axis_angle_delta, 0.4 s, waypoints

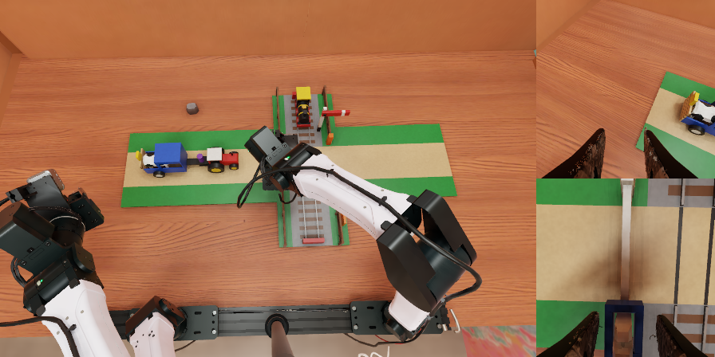R 333 -10 57, 32 -1 -95, 0 -100 1, 42. L 251 423 186, 74 35 -58, 43 -90 1, 32. Camera 61 35 795, 34 -1 -94, -3 -100 0

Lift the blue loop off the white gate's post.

right position: 0.0 0.2 0.4; rotation: 0.03 -0.62 0.78 0.9; gripper: 4.2
left position: 0.0 0.0 0.0; gripper: 3.3
